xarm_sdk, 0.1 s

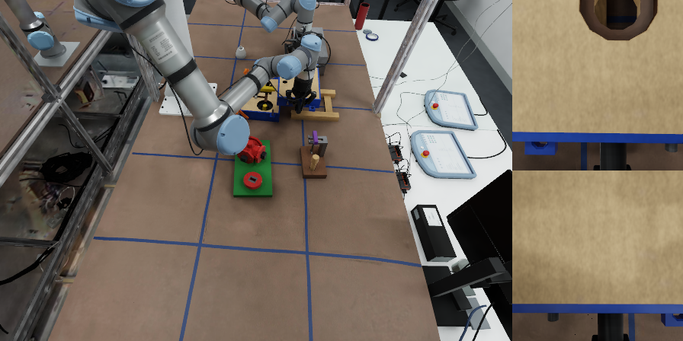R 563 -182 139, 0 -1 -100, 100 -2 0, 22. L 571 179 138, -1 0 -100, -100 2 1, 22. Camera 421 -1147 986, -3 58 -82, 100 6 1
right.set_servo_cartesian([562.6, -181.6, 139.4, 179.9, 0.4, 89.0])
right.set_gripper_position(214)
left.set_servo_cartesian([571.0, 178.8, 138.0, 179.6, 0.0, -91.0])
left.set_gripper_position(215)

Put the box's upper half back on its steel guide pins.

right.set_servo_cartesian([537.7, -180.2, 140.5, 179.9, 0.3, 88.6])
right.set_gripper_position(1)
left.set_servo_cartesian([548.1, 179.4, 140.1, 179.7, 0.0, -91.4])
left.set_gripper_position(1)
